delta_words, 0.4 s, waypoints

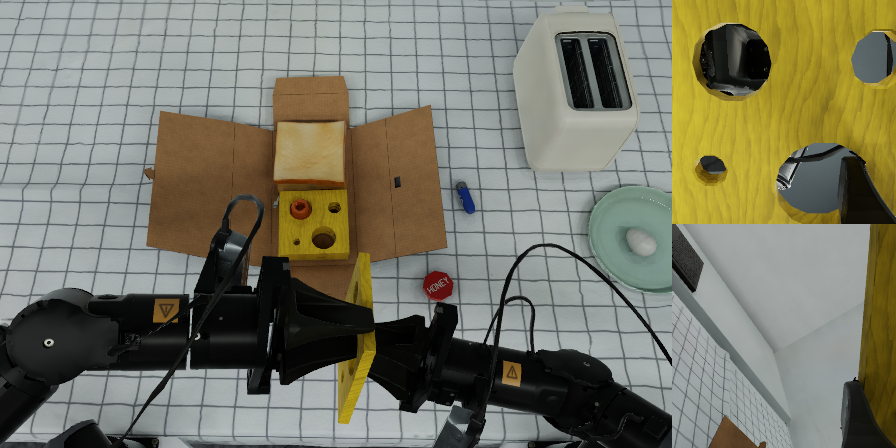R 17 562 110, -98 -9 19, 17 -87 46, 23. L 13 463 104, 97 22 4, 18 -88 44, 24. Camera 857, 0 92 39, 100 0 0

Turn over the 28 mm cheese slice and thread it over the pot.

R open 14 L up 1 tipaway 1 close 24
